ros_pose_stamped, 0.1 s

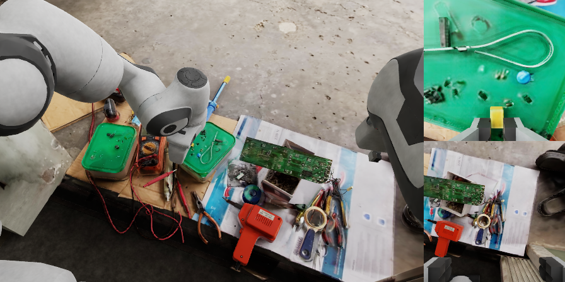R 323 -399 370, -1 3 -100, -3 -100 -3, 78. L 483 45 86, 2 10 -99, -98 18 0, 11. Camera 6 -100 840, 54 8 -83, 15 -99 0
right_pose: {position: {x: 0.3235, y: -0.3993, z: 0.3704}, orientation: {x: -1.000, y: 0.014, z: 0.004, w: 0.013}}
right_gripper: {position: 0.0780}
left_pose: {position: {x: 0.4826, y: 0.0454, z: 0.0862}, orientation: {x: -0.639, y: 0.768, z: 0.033, w: 0.042}}
left_gripper: {position: 0.0106}

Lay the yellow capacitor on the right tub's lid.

right_pose: {position: {x: 0.3234, y: -0.3993, z: 0.3704}, orientation: {x: -1.000, y: 0.014, z: 0.004, w: 0.013}}
left_pose: {position: {x: 0.4835, y: 0.0439, z: 0.0841}, orientation: {x: -0.642, y: 0.765, z: 0.032, w: 0.041}}
left_gripper: {position: 0.0067}
